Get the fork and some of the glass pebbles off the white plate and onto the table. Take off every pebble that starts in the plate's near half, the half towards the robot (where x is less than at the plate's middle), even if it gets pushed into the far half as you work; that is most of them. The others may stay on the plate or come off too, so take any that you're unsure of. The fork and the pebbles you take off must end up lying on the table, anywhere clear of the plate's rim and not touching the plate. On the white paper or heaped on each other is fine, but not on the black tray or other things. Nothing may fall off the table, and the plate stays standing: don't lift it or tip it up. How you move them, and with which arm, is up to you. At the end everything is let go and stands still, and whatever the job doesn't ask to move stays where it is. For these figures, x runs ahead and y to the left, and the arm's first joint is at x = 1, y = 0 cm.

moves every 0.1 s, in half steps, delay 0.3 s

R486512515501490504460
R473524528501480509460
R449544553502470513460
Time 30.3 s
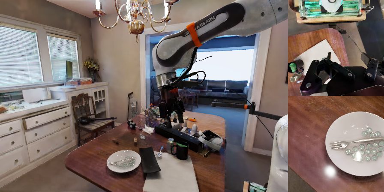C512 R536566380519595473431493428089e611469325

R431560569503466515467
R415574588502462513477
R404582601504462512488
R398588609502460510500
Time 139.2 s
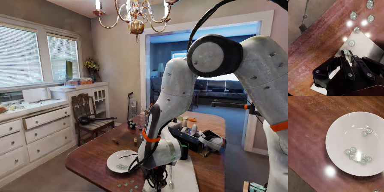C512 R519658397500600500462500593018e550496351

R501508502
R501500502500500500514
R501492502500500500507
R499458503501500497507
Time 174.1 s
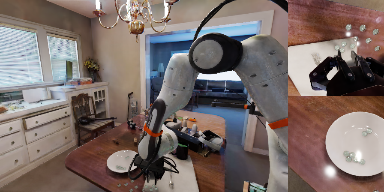C512 R511650404501600501404501527042e554493355

R408480578497420495500
R405494581495418493500
R403504582495418493500
R400508584495418493500
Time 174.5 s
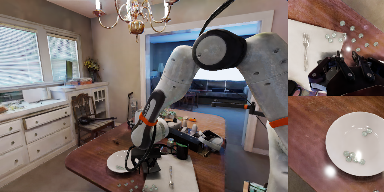C512 R499642410501600500401501488042e556493356

R398510585495418493500
R398510585494418495500
R400512587494418495500
R400516587495418496500
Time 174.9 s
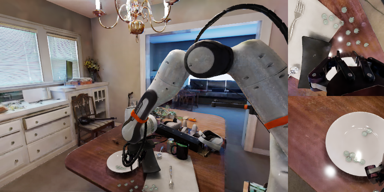C512 R487643418503600499414502450042e552500362

R419528576495420496500
R441540563495420496500
R464540547497434495500
R477532538498448497500
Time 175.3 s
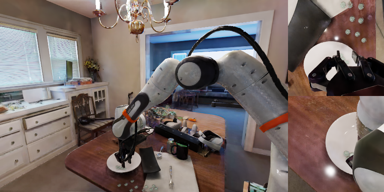C512 R474645426505600497441500420042e548510369

R486514532499468496500
R489498527501480497500
R494490526502488496500
R494486523502492496500
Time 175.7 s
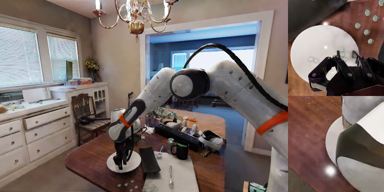C512 R470652429506600496465499406042e546519373

R499486523502494496500
R499488523502496496500
R499490523502496496500
R500490522502496496500
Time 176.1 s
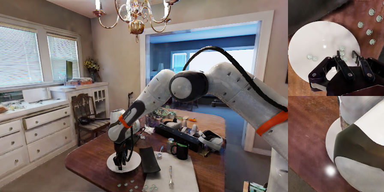C512 R469652430506600497468499405042e546520374

R500490522502496496500
R500490522502496496500
R500490522502496496500
R500490522502496496500
R498490518
R497494514
R497498507
R497502502
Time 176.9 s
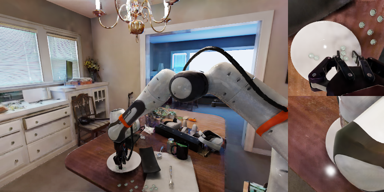C512 R470651431507600498469500405042e546520374

hold
hold
hold
hold
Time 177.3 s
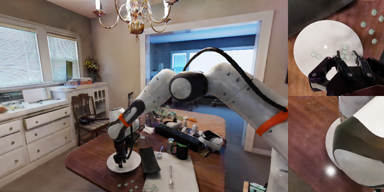C512 R469650432508600498469500405042e546521374

hold
hold
hold
hold
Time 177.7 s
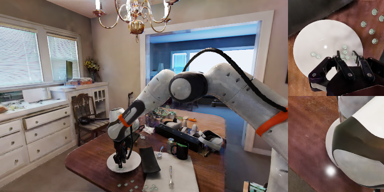C512 R469650432508600498469500405042e546521374

R501508502
R502518503
R502522503
R502522503
R499518503
R497514502
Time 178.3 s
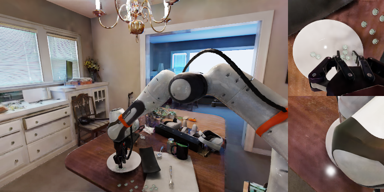C512 R470652432508600497469500405042e545522375

R497512502
R497510502
R497510502
R496510501
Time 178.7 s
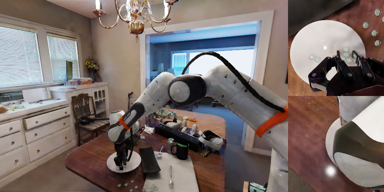C512 R470654432509600497469500405042e545524375

R496510501
R496510501
R496510501
R497510499
R497510499
R499510498
R501508497
R501508497
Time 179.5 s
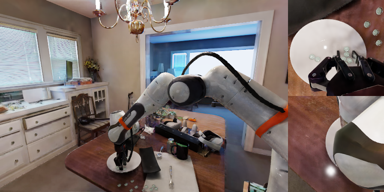C512 R470655433508600498469500405042e545524375

R501508497499500503460
R501506497499500503460
R502506496499500503461
R502506496501500502472
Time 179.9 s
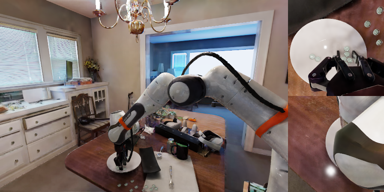C512 R470655433508600498469500405039e545524375

R502502496501500502482
R502502496501500502483
R504478495501496502483
R504452495499492503490
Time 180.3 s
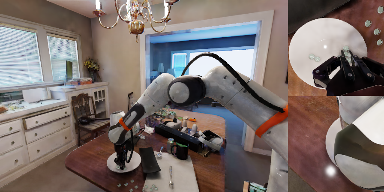C512 R470655433507600498469500405018e545524375

R539430465499478503490
R576410438499468506490
R618418404499460506490
R650432379499456506490
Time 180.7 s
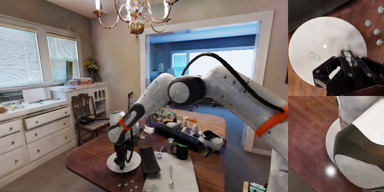C512 R469654433506600498473500404018e546521375

R654472378501454504490
R645508387501452504490
R609534419502452506490
R572548450502454506490
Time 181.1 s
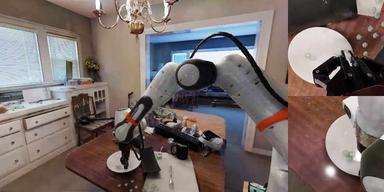C512 R481648422503600499495499400018e552509373

R545536476501468504490
R524524493501484504490
R513512501501494502490
R509504503
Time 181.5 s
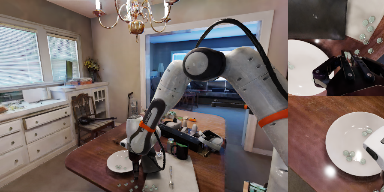C512 R493656412502600499518499402018e556503372

R508500502
R508504502
R508506502
R508510502
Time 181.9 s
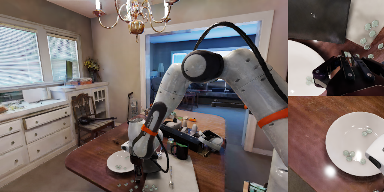C512 R493658411501600499521499402018e556505373

R508510502
R508510502
R508510502
R508510502
R508510502
R508510502
R508510502
R508510502
R508502502501500502514
R508494502501500502507
R508466502501500502507
R511436502
R493408522497502499526
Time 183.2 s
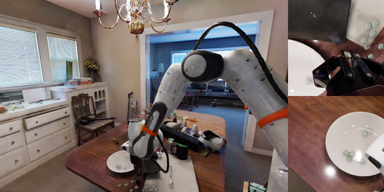C512 R493658411501600500522499402025e556504373

R480386541496502498526
R458402566494502495522
R438430582492504496512
R422468591491504497500
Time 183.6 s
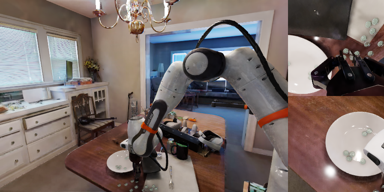C512 R490652414500600500523500403037e557503373

R410500592489504498500
R422536574486504497500
R437558556486504497500
R458558531487504499500
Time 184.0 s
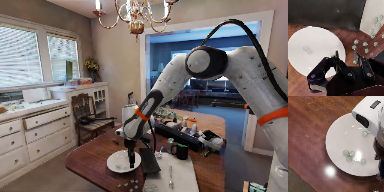C512 R481642427502600499523499403050e558506375

R475546513490504500500
R485522503490502500500
R491502497493502500500
R492488496493502500500
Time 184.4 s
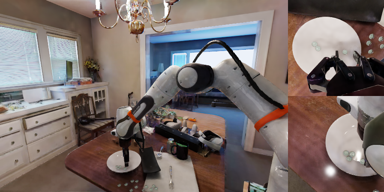C512 R474651434502600496522496403050e553517380

R495484493493502500500
R500484493493502500500
R502488492493504500500
R502488492494504499500
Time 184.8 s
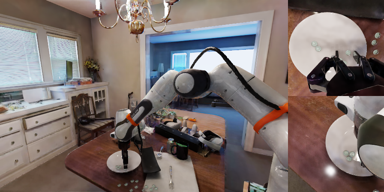C512 R473653435502600495522495403050e552520381

R502488492494504499500
R500488490494502499500
R500488490494502499500
R500488490494502499500
R502488492494502499500
R502490492494502499500
R503490493494502499500
R503490493
R503490493
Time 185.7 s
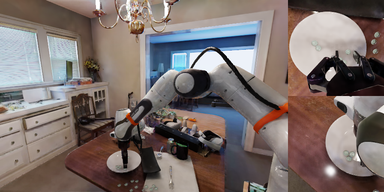C512 R473652435502600495522494403050e552520382

R503490493
R503492493
R502492496
R502492496
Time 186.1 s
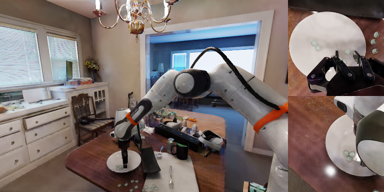C512 R473652434502600494522493403050e552520382

R502492496
R502492496
R502492496
R502492496
R502494499
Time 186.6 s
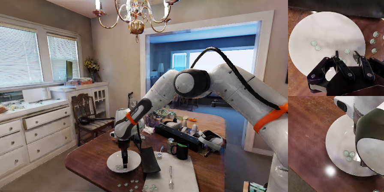C512 R473652434502600493522493403050e552520382

R503494498
R504494499
R504496499
R503502501
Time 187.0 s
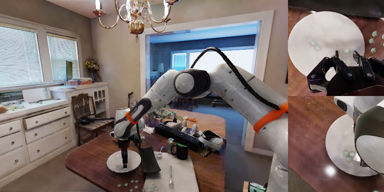C512 R473652434502600492521492403050e552521382

R504510502503500501500
R504514502
R504518502
R504522502
R502522503
R502522503
R501520504
R502518506
R500518507
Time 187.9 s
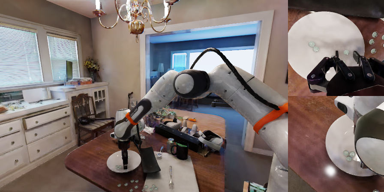C512 R473654433503600491521491403050e552521382

R498514508
R498512508
R498512508
R498512508
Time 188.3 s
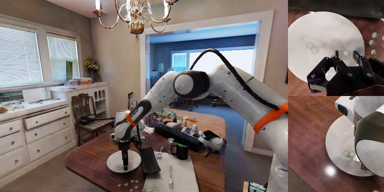C512 R474655433503600491521491403050e552522382

R498512508
R498512508
R498512508
R500510507
R502508503
R503506498
R505506497
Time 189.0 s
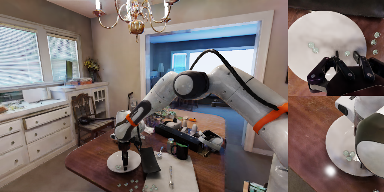C512 R473655434502600493521492403050e552522382

R505506497
R505506497
R504506495
R504506495
R505506494
R505506494
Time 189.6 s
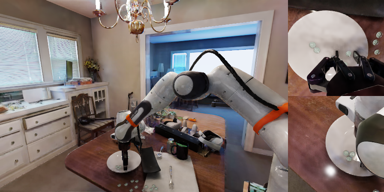C512 R473655434501600493521493402050e552522382

R505506494
R505502494499500498460
R505500494499500498460
R505500494499500498460
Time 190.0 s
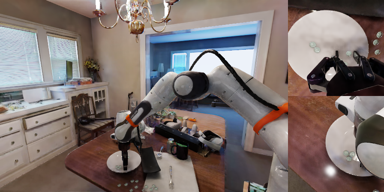C512 R473656434501600493521493402050e551522382

R505500494499500498464
R505500497500500500475
R504498495499500498483
R505474497500498500483
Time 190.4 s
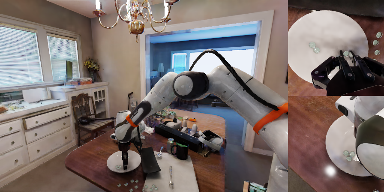C512 R473656434501600493521493402017e551522382

R505450497500494500483
R543432475501486502490
R583414452503478501490
R625420428503472501490
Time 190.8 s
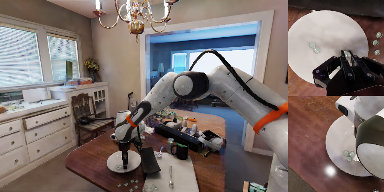C512 R473655434501600493522493403017e552520381

R654430413503468501490
R669444403504466502490
R672456398504466502490
R671466396506464501490
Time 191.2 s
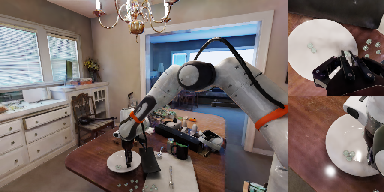C512 R483649429501600495533495406017e557510379

R668472398506464501490
R646492409507464503490
R627510419507464503490
R583528447507464503490
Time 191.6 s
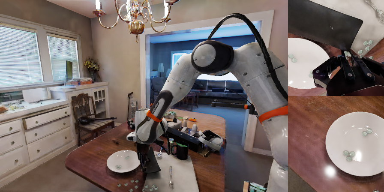C512 R507648416502600496548496412017e567496374

R547542473507464503490
R514536493505474504490
R495530503504484502490
R487522506504492502490
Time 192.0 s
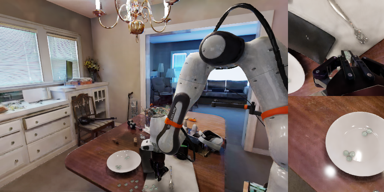C512 R523653406501600498562498421017e571492373

R484514509503494501490
R484508511503494501490
R483506514
R484506516
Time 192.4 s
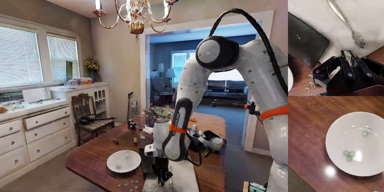C512 R525657404501600499566498425017e570494374

R484508516
R483508514
R483508514
R483508514
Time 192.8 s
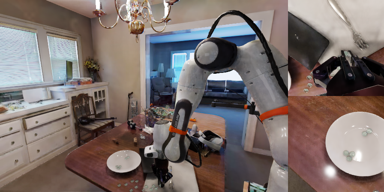C512 R525658404501600499566498425017e569495375

R483508514
R483508514
R485508513
R490508510
